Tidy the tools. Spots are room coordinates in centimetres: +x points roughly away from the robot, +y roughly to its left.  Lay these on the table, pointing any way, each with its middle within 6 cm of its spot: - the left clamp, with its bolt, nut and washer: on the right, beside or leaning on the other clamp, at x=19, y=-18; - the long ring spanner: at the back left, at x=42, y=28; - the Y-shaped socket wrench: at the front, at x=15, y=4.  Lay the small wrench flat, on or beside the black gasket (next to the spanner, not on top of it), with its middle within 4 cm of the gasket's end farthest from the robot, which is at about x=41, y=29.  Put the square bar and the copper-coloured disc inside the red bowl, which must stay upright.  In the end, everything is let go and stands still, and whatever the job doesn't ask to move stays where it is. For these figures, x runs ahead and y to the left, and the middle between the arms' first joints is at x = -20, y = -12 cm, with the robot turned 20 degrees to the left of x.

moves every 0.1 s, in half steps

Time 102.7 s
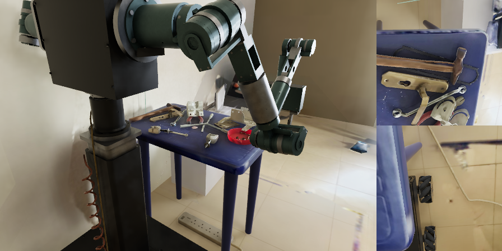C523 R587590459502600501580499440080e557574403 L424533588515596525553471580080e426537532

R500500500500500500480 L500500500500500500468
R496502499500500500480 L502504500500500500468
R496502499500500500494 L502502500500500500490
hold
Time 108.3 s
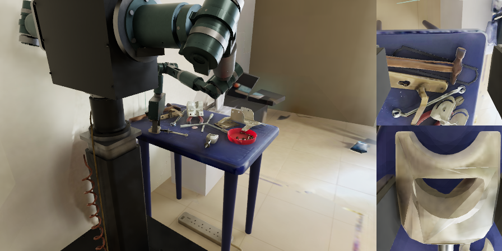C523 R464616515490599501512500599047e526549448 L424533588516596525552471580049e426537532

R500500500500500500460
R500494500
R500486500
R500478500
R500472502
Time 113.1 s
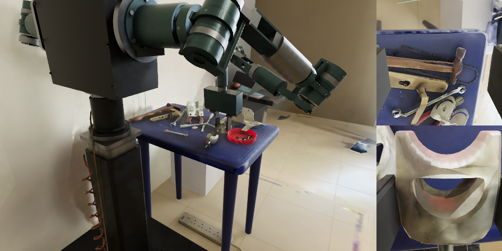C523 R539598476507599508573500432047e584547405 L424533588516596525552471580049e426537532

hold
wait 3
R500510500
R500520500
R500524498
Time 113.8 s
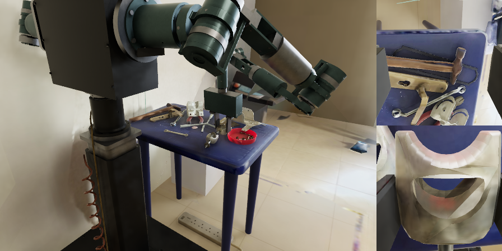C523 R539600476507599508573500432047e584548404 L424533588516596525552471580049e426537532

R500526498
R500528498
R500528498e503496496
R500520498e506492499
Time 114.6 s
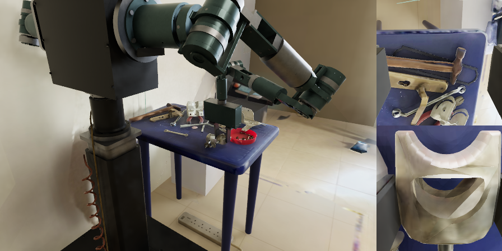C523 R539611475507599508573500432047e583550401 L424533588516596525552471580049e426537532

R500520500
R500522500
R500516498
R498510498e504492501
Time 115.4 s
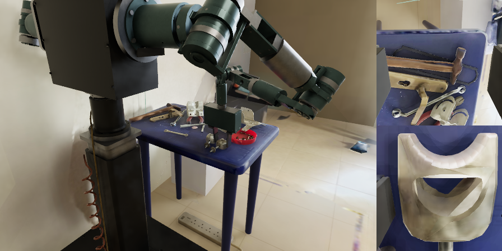C523 R539615476507599508573500432057e583549401 L424533588516596525552471580049e426537532

hold
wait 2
R500490500
R498482498
R498478498
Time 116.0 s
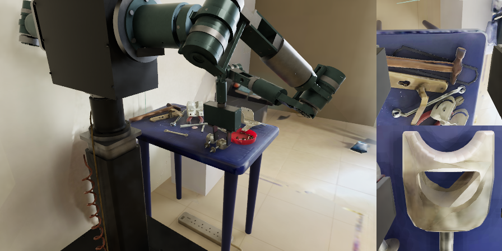C523 R539613475507599508573500432056e584549401 L424533588516596525552471580049e426537532

R498474498
R500472500
R500472500
R500474500
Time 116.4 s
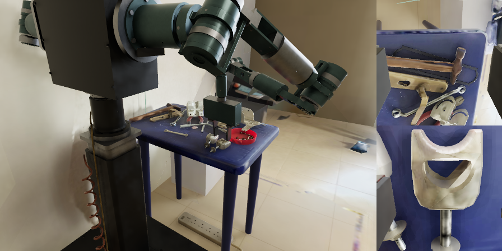C523 R538607475507599508573500432056e585547403 L424533588516596525552471580049e426537532

R500474502e512476513
R500474502e512476513
R502480502
R500486500
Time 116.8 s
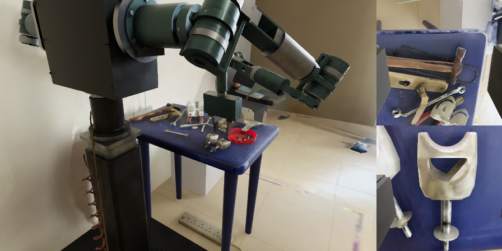C523 R538602475507599508573500432056e586543404 L424533588516596525552471580049e426537532

R500492500
hold
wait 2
L500500502e500498500
L503502508e500496502
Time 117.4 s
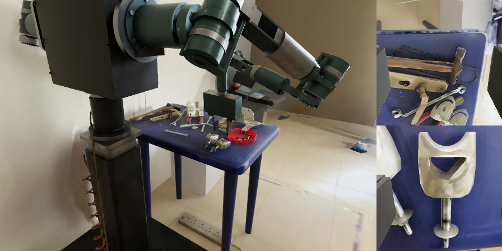C523 R538602475507599508573500432056e586543404 L424533588515596525552471580049e426537532

L508502513498502502500e501494504
L513502519497502506500e503490506
L516500526499502506500e503486506
L518502532499504506500e505484505
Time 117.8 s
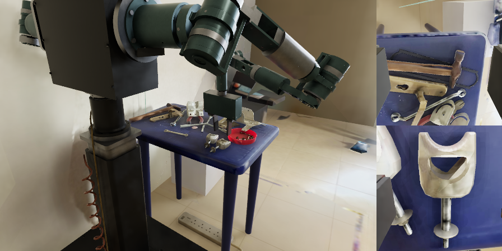C523 R538602475507599508573500432056e586543404 L427533593512596523555474579049e427535533

L523504535497504508500e505482507
L527506539497504510500e505478509
L530506540497506510500e505476509
L534508542495508511500e506474511
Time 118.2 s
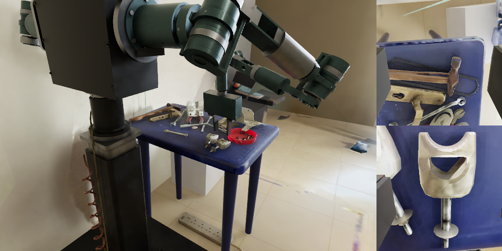C523 R538602475507599508573500432056e586543404 L433535601505598521560480577049e428531535

L540512543496508513500e506472511
L544514545498510512500e505470509
L546518542498512512500e505470509
L550522540498512514500e505468509
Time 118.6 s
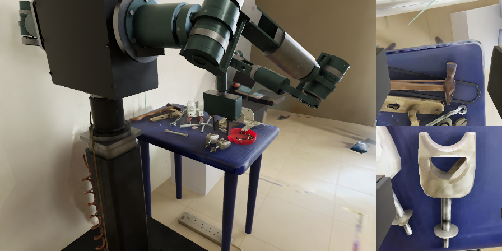C523 R538602475507599508573500432056e586543404 L443538611497598519568488573049e429524537

L555524537498514514500e505466509
L558526531498518512500e505464507
L560530524500518512500e505464507
L563534518500518512500e503462508
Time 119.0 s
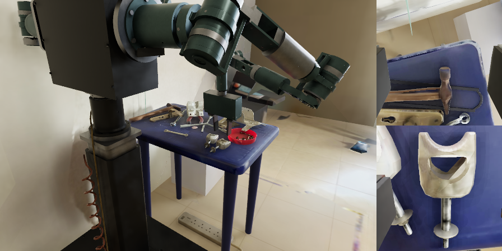C523 R538602475507599508573500432056e586543404 L456545618490598519577496564049e430516539

L566536511497522510500e503458508
L567536505497524510500e501456508
L568538495499522510500e501458508
L565542485499524508500e501460504
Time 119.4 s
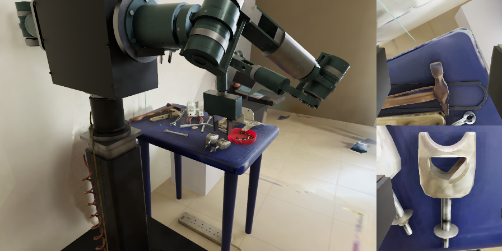C523 R538602475507599508573500432056e586543404 L470554619485597521587503549049e430508540

L564544478497526508500e501458504
L564544467497526506500e497456508
L559542460499526506500e498460502
L559546446497528504500e500460502
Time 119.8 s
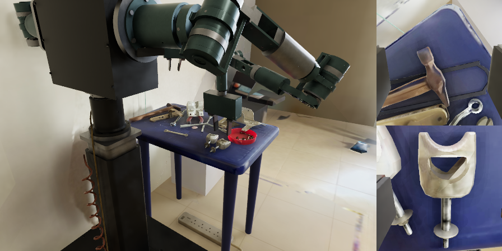C523 R538602475507599508573500432056e586543404 L483563612484596523595508531049e430499541

L553546441495528505500e502458500
L549548431492526503500e502442498
L530538440499526506500e505444491
L525530444501526504500e494452501
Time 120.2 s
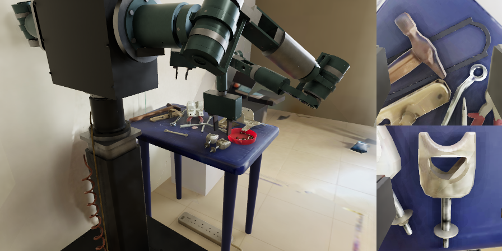C523 R538602475507599508573500432056e586543404 L494574597486596523599512510049e430491541

L523534428494524503500e494464501
L517534427496522503500e496468497
L512530426496522501500e496466499
L507526429494522503500e496470497
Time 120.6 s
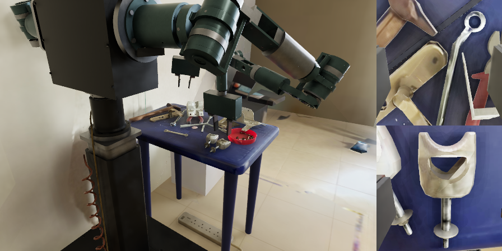C523 R538602475507599508573500432056e586543404 L497581581489597521599513493049e429484540

L501524433494520503500e497476496
L498522436496518501500e494474499
L494520442496516501500e496478499
L493516450496512501500e497484496
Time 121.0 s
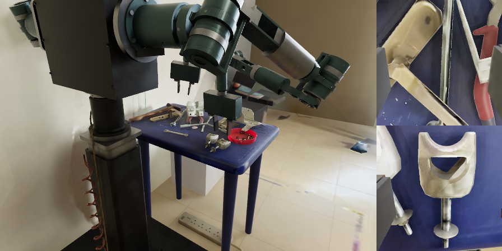C523 R538602475507599508573500432056e586543404 L497586568491598519597513479049e428479540

L495512458496510501500e497486496
L496508466498510500500e499490496
L495506476498506500500e498492498
L496504486e500498500
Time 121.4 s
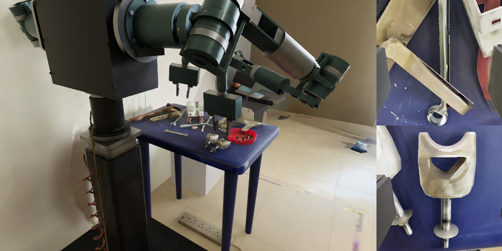C523 R538602475507599508573500432056e586543404 L496588562491598518596513474049e428477539

L499502494e502500498
hold
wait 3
L496504484500506500500e500496498
L485516448496514503500e497484496
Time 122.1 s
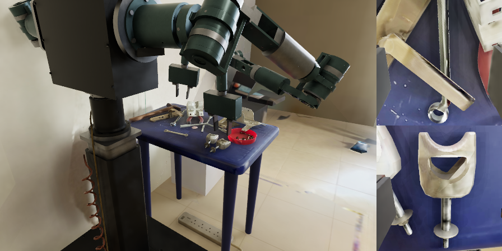C523 R538602475507599508573500432056e586543404 L495589559492598518595513471049e427475539

L470526407490522503500e495474493
L455528389488526504500e491466493
L448522398490524503500e491468493
L461512433494516503500e493478495
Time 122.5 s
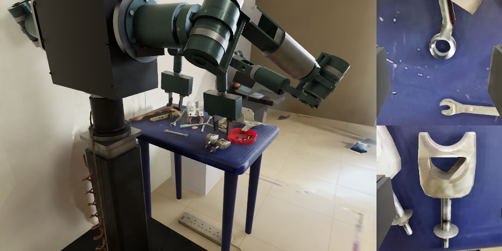C523 R538602475507599508573500432056e586543404 L486595537492599511588512454049e426470538

L482504474498506502500e498492498
hold
hold
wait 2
L500508502
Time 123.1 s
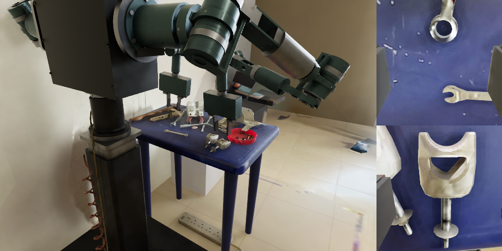C523 R538602475507599508573500432056e586543404 L485595535492599511587513452049e426470538

L500516502
L500524502
L500526502e495534525
L498528502e494538529
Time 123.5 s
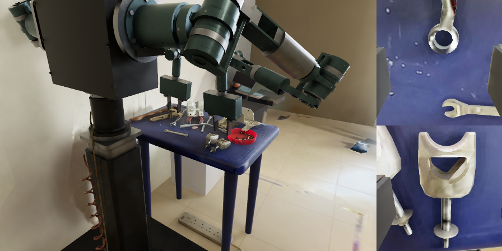C523 R538602475507599508573500432056e586543404 L485600536492599512587513452049e426474540

L498530498
L498518500
L498518502
L500524502e494532519
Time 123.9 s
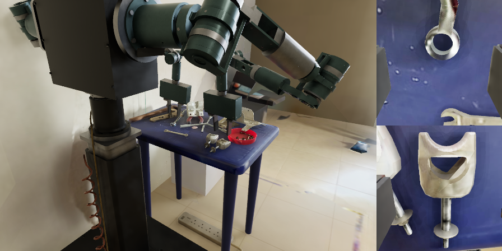C523 R538602475507599508573500432056e586543404 L485605536492599511587513452049e426478542

L498528502e493538523
L498528500
L498522500
L500518500
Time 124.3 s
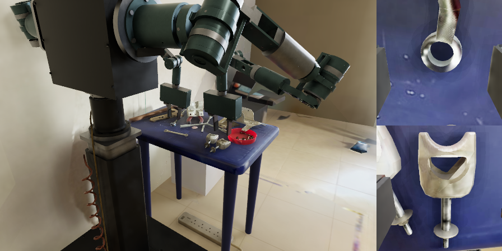C523 R538602475507599508573500432056e586543404 L485610537492599511587513452049e426484544

L498518500e494526515
L498518500e490530519
L498518498
L498516500
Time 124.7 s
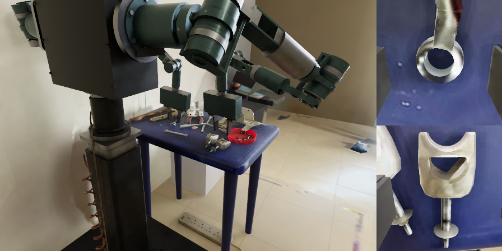C523 R538602475507599508573500432056e586543404 L484614537492599511587513452049e426489546

L500510502
L500510502
L498510500e490522513
L498510500e488524518
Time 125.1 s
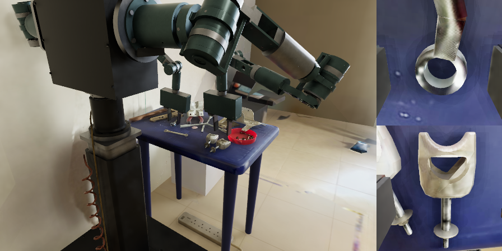C523 R538602475507599508573500432056e586543404 L484616538492599512587513452049e425492547

L500510498
L500508498
L500504500
L498504500
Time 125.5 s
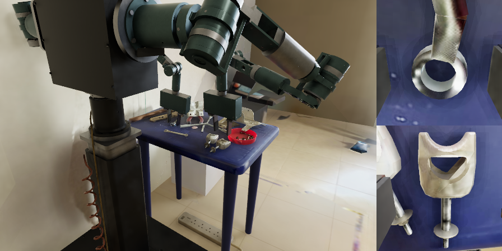C523 R538602475507599508573500432056e586543404 L484617537492599511587513452049e425494548

L498506500e491518511
L500506500e490520513
L500504498
hold
